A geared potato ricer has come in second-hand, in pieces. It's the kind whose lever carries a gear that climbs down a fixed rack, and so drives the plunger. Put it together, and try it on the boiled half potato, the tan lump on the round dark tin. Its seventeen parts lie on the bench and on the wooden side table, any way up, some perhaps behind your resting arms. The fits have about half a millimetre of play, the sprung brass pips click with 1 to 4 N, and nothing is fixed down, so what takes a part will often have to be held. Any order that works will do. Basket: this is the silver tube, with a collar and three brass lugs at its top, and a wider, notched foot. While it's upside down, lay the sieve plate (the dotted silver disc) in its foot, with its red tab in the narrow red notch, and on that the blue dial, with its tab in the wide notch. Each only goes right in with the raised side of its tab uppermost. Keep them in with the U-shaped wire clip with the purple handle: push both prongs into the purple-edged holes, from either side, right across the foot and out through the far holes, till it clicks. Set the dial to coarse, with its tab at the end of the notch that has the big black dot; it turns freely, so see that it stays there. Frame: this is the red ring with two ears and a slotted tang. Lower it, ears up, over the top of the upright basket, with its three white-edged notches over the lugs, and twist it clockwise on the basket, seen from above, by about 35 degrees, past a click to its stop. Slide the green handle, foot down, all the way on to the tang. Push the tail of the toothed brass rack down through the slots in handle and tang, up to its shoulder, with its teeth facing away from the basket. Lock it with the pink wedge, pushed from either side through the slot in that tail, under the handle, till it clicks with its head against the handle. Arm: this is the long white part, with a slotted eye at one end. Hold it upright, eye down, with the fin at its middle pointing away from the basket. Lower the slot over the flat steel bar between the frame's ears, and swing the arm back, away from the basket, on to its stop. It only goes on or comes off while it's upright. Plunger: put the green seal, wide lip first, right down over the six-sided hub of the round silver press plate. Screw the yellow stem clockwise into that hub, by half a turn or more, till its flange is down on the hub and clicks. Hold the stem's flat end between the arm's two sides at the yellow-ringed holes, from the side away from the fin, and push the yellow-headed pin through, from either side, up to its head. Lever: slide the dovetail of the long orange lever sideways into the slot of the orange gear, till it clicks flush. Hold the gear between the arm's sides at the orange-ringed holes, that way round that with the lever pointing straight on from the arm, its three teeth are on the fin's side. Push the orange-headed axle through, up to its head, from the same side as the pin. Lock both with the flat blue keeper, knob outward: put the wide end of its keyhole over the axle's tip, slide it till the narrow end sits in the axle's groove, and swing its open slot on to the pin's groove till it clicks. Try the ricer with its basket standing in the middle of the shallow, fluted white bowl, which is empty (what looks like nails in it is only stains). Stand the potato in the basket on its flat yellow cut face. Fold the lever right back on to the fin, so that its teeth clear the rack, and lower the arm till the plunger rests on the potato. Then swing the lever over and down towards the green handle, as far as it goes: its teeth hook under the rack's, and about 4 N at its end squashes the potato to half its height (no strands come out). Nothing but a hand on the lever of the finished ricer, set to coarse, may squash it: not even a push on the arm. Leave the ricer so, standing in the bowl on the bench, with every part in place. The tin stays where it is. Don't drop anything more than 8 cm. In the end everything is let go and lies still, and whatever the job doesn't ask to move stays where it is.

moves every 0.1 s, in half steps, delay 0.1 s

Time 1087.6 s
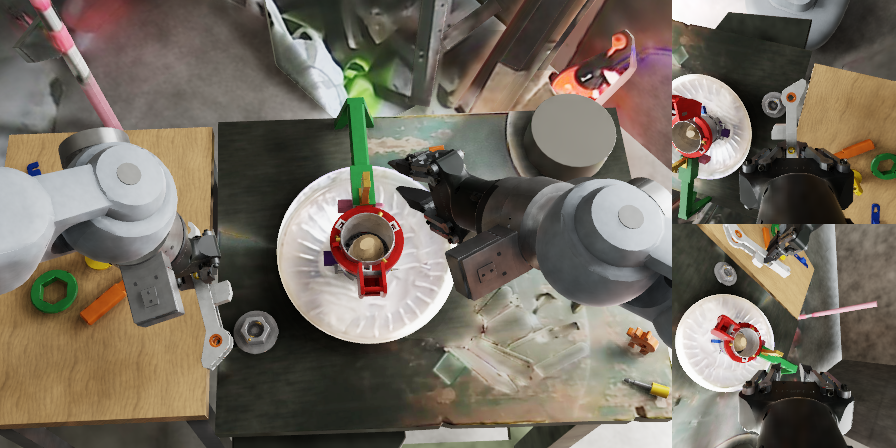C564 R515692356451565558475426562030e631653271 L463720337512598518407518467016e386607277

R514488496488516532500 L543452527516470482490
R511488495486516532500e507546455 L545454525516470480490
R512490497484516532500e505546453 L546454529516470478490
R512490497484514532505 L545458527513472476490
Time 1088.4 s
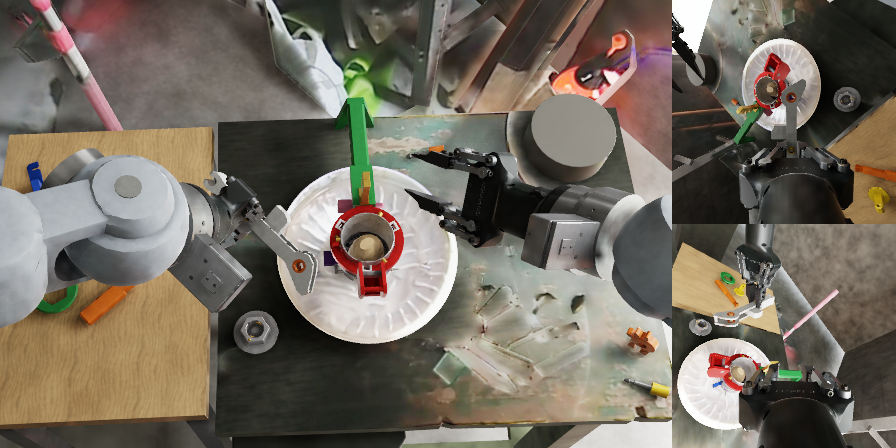C564 R518687354435551556521441578036e634665254 L480702350528584546440553440016e384610274

R516494498481512530500 L543472527509474473490
R516494500479512531500 L541476525509474473490
R514496498480510533500 L543478525511476471490
R516498500479510531500 L541482523509478471490
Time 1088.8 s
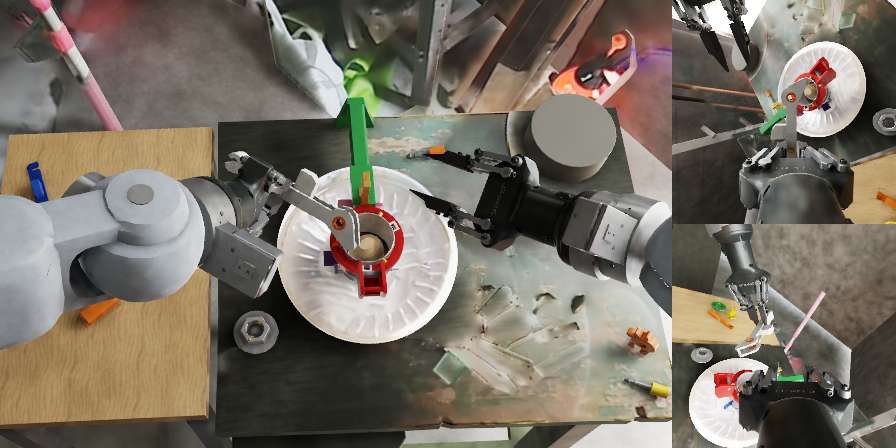C564 R520684353428543554538460583036e634670247 L489696356534574558465568436016e384614276

R516500500479510531500 L539486522506478469490
R514498502479510531500 L537488522508478469490
R514500500477508531500 L533492520506480469490
R512500501477508531500 L532496516506482467490
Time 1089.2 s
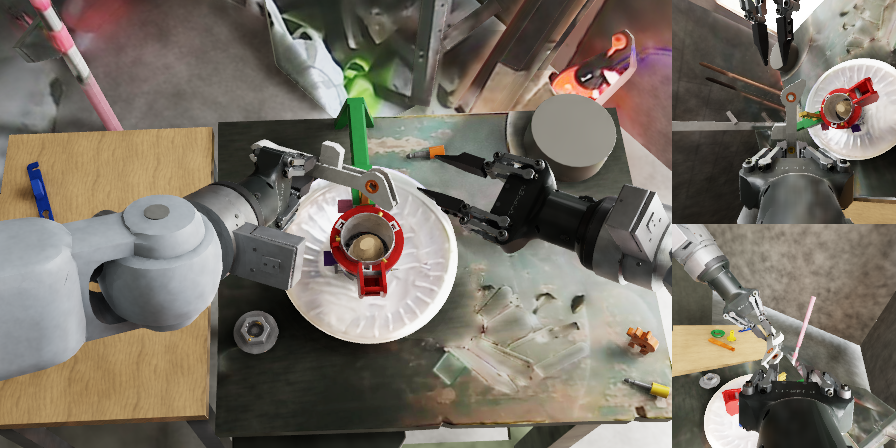C564 R523683352422535552550483585036e634674241 L496693361540561568491576436016e385621277

R514502500475506529500 L528496519506480467490
R512502499475506529500 L515504510502488482490
R512502501475506529500 L506502503
R510506499475504529500e496508486
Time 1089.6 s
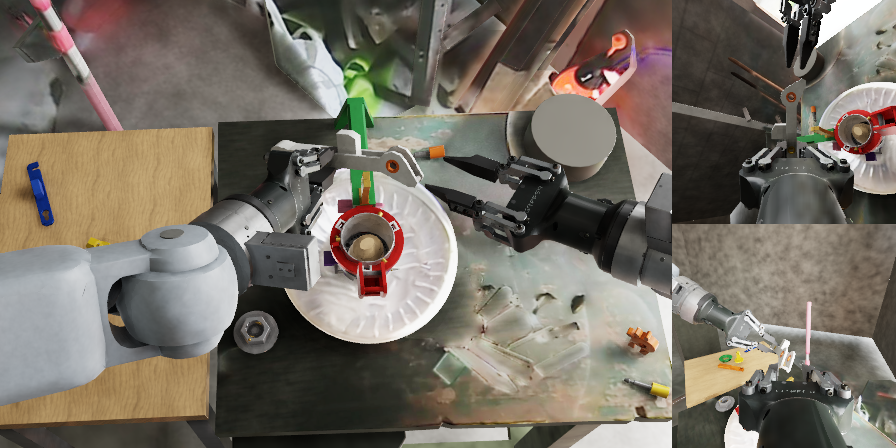C564 R525683351417526550554508584036e632677238 L500692363542553573508578438016e386626278

R512506501475502529500e499504490 Le503482508
R512508499475502527500 Le505478507
R512510501473502527500
R510508499473500527500
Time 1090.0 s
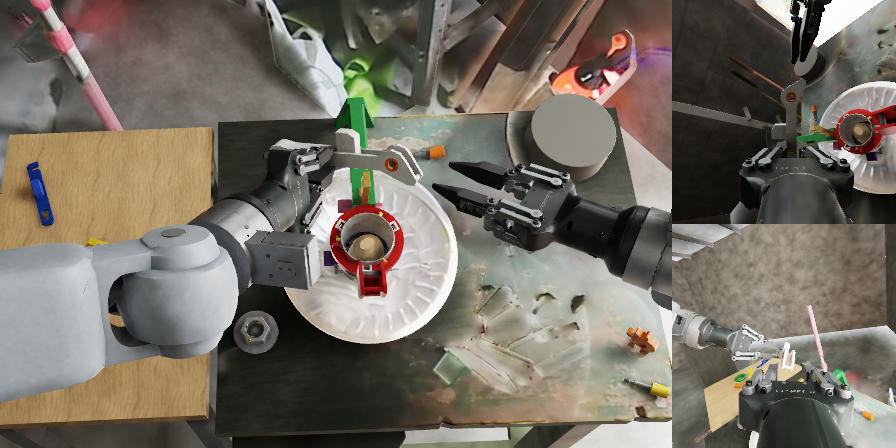C564 R526682351413517547550534580036e631678236 L500693363542554573508578438016e386624279

R510508501473500527500
R497508506480500518500e497500508
R485510512489500509500e500494518 Le505482505
R481508510495500505500 Le505478507
